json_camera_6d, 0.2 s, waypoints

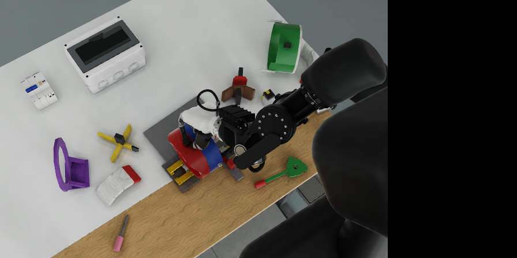R -13 29 1082, -58 69 43, -63 -72 30, 14, tips -110 118 150, -123 159 165, -106 114 121, -122 112 104, -143 110 95. L -227 375 1074, 64 -10 77, -57 -73 38, 26, tips 48 113 187, 51 175 197, 52 125 145, 71 130 131, 93 133 126. Camera 1173, 0 -42 -91
{"right": {"position": [-0.013, 0.029, 1.082], "rotation": [-0.510, 0.097, -0.855, -0.632, -0.716, 0.295], "gripper": 0.014, "thumb": [-0.110, 0.118, 0.150], "index": [-0.123, 0.159, 0.165], "middle": [-0.106, 0.114, 0.121], "ring": [-0.122, 0.112, 0.104], "little": [-0.143, 0.110, 0.095]}, "left": {"position": [-0.227, 0.375, 1.074], "rotation": [-0.522, 0.677, 0.519, -0.569, -0.729, 0.379], "gripper": 0.026, "thumb": [0.048, 0.113, 0.187], "index": [0.051, 0.175, 0.197], "middle": [0.052, 0.125, 0.145], "ring": [0.071, 0.130, 0.131], "little": [0.093, 0.133, 0.126]}}

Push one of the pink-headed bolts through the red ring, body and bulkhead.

{"right": {"position": [-0.013, 0.029, 1.082], "rotation": [-0.510, 0.096, -0.855, -0.631, -0.717, 0.295], "gripper": 0.000, "thumb": [-0.110, 0.117, 0.151], "index": [-0.123, 0.159, 0.165], "middle": [-0.106, 0.114, 0.121], "ring": [-0.122, 0.112, 0.104], "little": [-0.143, 0.110, 0.095]}, "left": {"position": [-0.221, 0.378, 1.091], "rotation": [-0.521, 0.673, 0.525, -0.563, -0.733, 0.381], "gripper": 0.032, "thumb": [0.048, 0.114, 0.186], "index": [0.051, 0.174, 0.197], "middle": [0.052, 0.125, 0.145], "ring": [0.071, 0.130, 0.131], "little": [0.093, 0.133, 0.126]}}
